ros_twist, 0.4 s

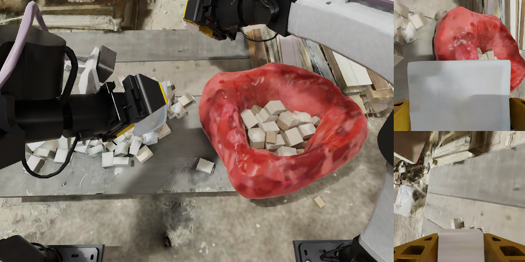R 498 6 173, 42 74 -53, 17 -64 -75, 34. L 254 89 203, 42 -66 -62, 2 -67 74, 79. Camera 57 9 554, 40 -1 -91, -2 -100 1

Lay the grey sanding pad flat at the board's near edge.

right_twist: {linear: {x: 0.023, y: 0.033, z: -0.051}, angular: {x: -0.47, y: -0.10, z: 0.13}}
right_gripper: {position: 0.030}
left_twist: {linear: {x: -0.117, y: 0.025, z: -0.031}, angular: {x: 0.48, y: 0.01, z: -0.03}}
left_gripper: {position: 0.075}
